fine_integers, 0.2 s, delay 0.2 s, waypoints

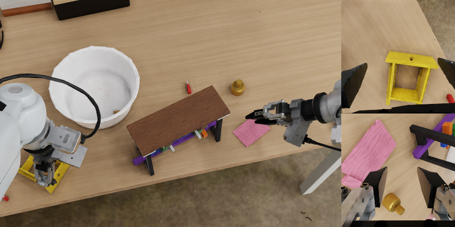R 577 -235 63, 35 63 -69, 15 69 70, 40. L 568 242 82, 6 -4 -100, -86 50 -7, 92. Camera 181 80 1010, 44 -11 -89, -24 -97 0
57747,-23493,6255,4001,26320,10582,4029,56835,24241,8210,-15551,26860,-958,9211

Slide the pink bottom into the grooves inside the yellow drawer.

58635,-25620,6655,9553,27715,7179,3960,57342,27554,6849,-12448,27122,1012,9307
